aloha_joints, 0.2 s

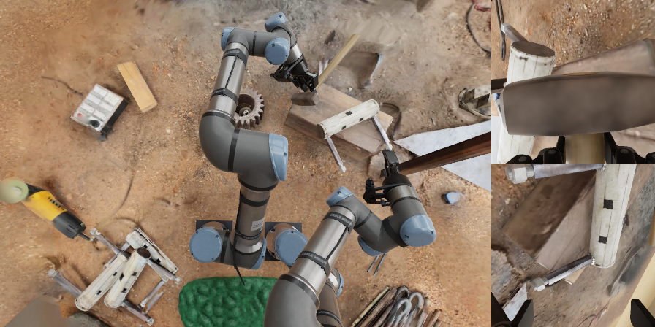R joints -134 -71 -141 -11 115 221, 302 -471 303, 76 -15 -63, 64 33 70, 88. L joints -99 -131 -60 -104 52 219, 608 -243 214, -43 -55 -71, 45 55 -70, 37. Camera 98 3 1133, 21 2 -98, 2 -100 -1
[-1.725, -2.285, -1.054, -1.824, 0.913, 3.820, 0.42, -2.340, -1.242, -2.460, -0.200, 2.002, 3.857, 1.00]

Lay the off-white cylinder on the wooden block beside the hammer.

[-1.819, -2.296, -0.996, -1.753, 1.157, 3.846, 0.00, -2.342, -1.241, -2.460, -0.199, 2.004, 3.855, 1.00]
